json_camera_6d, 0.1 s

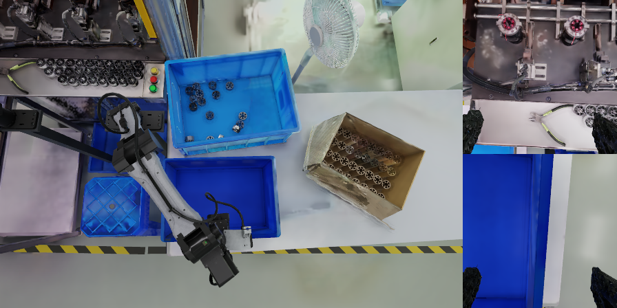R -21 259 733, 23 25 94, 9 96 -28, 93. L -840 -456 603, -5 -29 95, 100 0 5, 94. Camera 851, 4 -20 -98
{"right": {"position": [-0.021, 0.259, 0.733], "rotation": [0.969, -0.144, -0.202, 0.085, 0.958, -0.275], "gripper": 0.093}, "left": {"position": [-0.840, -0.456, 0.603], "rotation": [0.013, -0.956, -0.294, 0.998, -0.003, 0.055], "gripper": 0.094}}

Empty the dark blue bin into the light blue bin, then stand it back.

{"right": {"position": [-0.037, 0.230, 0.736], "rotation": [0.975, -0.123, -0.184, 0.096, 0.984, -0.149], "gripper": 0.094}, "left": {"position": [-0.840, -0.456, 0.603], "rotation": [0.013, -0.956, -0.294, 0.998, -0.003, 0.055], "gripper": 0.094}}
